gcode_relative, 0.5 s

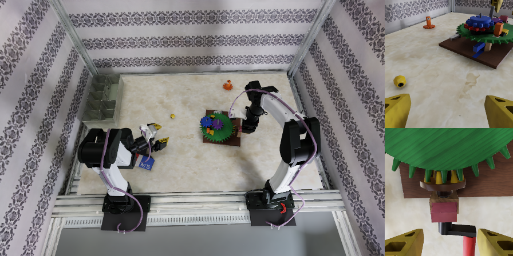R 327 -230 97, 5 13 -99, 99 -16 3, 46. L 300 156 86, 53 -83 -18, -85 -53 -3, 65. Camera -177 22 957, 50 0 -87, -2 -100 -1

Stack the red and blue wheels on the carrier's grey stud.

T1 G91 G1 X-0.6 Y-0.5 Z-1.5 A-0.1 B0.3 C0.0 S46.4
T2 G91 G1 X0.0 Y0.0 Z0.0 A0.0 B0.0 C0.0 S65.0
